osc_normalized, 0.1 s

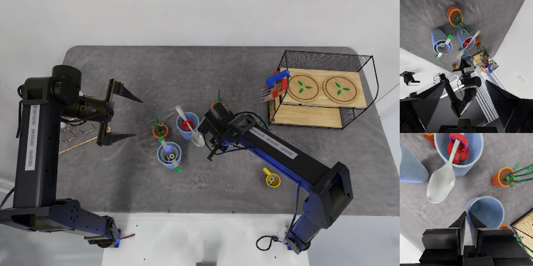R 315 -59 106, 26 13 -96, 79 -60 13, 3. L 299 189 308, 14 -75 -64, 88 -21 44, 90. Camera -7 2 887, 41 1 -91, 1 -100 -1

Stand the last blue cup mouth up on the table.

[-0.006, 0.000, -0.012, 0.000, 0.000, 0.000, 0.37, 0.000, 0.000, 0.000, 0.000, 0.000, 0.000, -0.92]
